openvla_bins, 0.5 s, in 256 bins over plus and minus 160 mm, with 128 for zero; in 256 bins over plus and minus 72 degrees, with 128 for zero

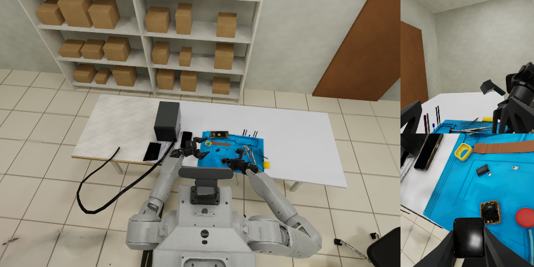R 188 182 1509, -56 -18 81, 82 4 57, 31. L 43 74 1422, 91 -30 -28, 14 87 -47, 89. Camera 1442, 1 -56 -83

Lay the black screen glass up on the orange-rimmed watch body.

126 141 156 136 161 104 75 128 128 128 128 128 128 255
